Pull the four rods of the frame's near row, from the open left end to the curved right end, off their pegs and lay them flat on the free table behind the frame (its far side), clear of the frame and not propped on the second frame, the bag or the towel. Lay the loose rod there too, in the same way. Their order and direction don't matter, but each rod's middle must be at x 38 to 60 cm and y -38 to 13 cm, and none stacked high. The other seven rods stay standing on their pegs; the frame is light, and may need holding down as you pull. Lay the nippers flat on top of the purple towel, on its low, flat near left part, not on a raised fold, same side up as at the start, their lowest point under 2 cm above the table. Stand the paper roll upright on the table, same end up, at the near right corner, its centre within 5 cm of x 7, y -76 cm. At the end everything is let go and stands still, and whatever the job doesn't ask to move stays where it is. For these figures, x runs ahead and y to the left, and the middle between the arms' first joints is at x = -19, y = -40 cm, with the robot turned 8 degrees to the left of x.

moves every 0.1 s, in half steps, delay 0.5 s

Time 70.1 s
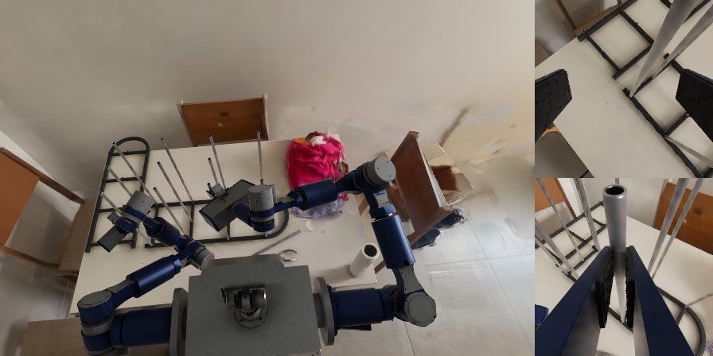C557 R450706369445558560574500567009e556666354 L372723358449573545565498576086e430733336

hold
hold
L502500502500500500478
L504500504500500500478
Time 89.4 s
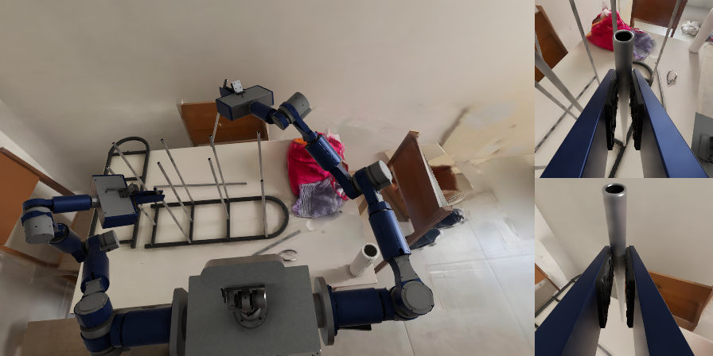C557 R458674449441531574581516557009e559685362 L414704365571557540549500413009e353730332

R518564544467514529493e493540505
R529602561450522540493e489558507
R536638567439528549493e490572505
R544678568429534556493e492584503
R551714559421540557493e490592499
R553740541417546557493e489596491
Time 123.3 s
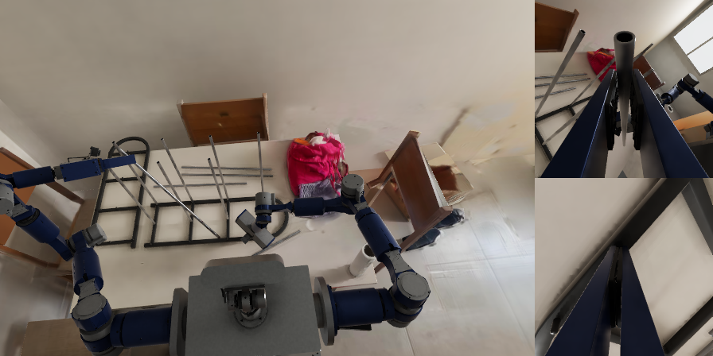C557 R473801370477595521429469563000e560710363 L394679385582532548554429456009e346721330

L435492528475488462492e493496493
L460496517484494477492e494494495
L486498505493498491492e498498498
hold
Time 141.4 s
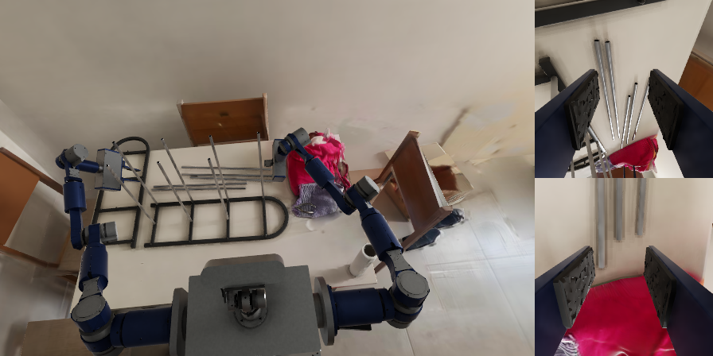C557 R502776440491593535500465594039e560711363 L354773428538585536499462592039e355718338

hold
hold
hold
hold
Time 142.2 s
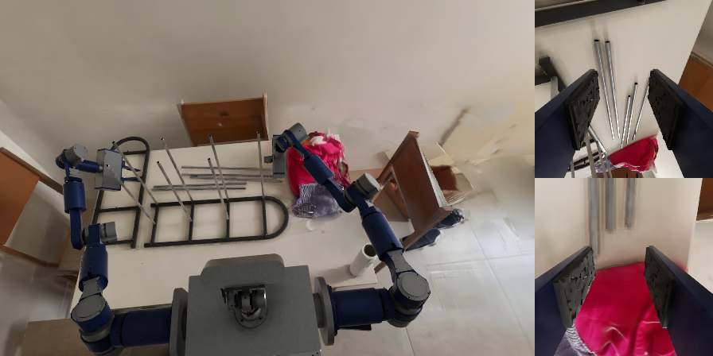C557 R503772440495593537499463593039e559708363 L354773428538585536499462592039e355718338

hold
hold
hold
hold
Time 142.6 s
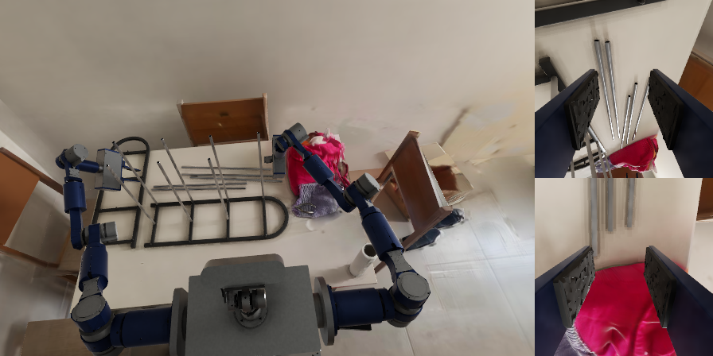C557 R503772440495593537499463593039e559708363 L354773428538585536499462592039e355718338

done
